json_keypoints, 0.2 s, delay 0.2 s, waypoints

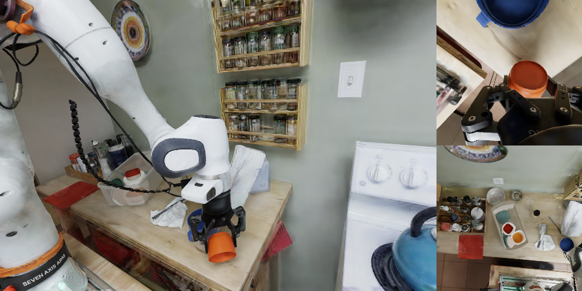R 273 -335 60, -11 -6 -99, 68 -73 -3, 70. Camera -77 -593 508, 78 52 -35, 52 -85 -10
{"arm": {"points": [285.8, -327.1, 179.3, 242.3, -301.7, 61.4, 303.8, -367.7, 59.0]}}

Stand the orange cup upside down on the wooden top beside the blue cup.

{"arm": {"points": [249.1, -353.3, 178.4, 254.5, -312.6, 62.9, 289.3, -348.4, 62.7]}}
